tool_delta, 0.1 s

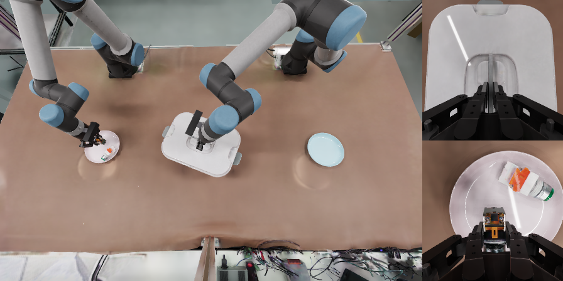R -611 884 322, 0 100 0, -22 0 -98, 27. L -57 730 266, -31 94 13, 37 -1 93, 7. Camera 940, -2 94 34, 100 2 0

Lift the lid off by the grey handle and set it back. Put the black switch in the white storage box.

R504503473499500500473 L505500476501500500493
